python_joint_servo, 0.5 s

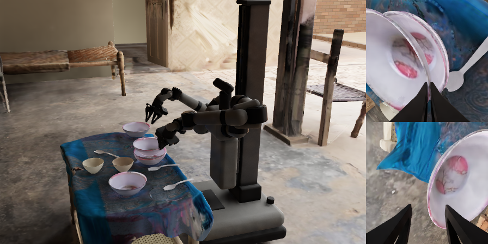R joints 54 64 106 -133 24 -14 -95, 334 -374 68, 48 13 -87, 84 23 49, 39. L joints -95 80 -81 -130 -1 -18 -48, 381 80 99, 27 -43 -86, -45 74 -51, 3. Torso joints 80. Base. Camera 785 1735 846, -28 -90 -34, -96 30 0
right.servo_j([0.948, 1.116, 1.857, -2.313, 0.427, -0.243, -1.652])
right.gripper.move(0.039)
left.servo_j([-1.664, 1.403, -1.422, -2.276, -0.010, -0.308, -0.843])
left.gripper.move(0.003)
torso.move(0.080)
base.move(0.000, 0.000, 0.000)

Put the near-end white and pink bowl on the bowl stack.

right.servo_j([0.906, 1.076, 1.757, -2.365, 0.355, -0.243, -1.619])
right.gripper.move(0.000)
left.servo_j([-1.647, 1.396, -1.438, -2.280, -0.041, -0.295, -0.820])
left.gripper.move(0.000)
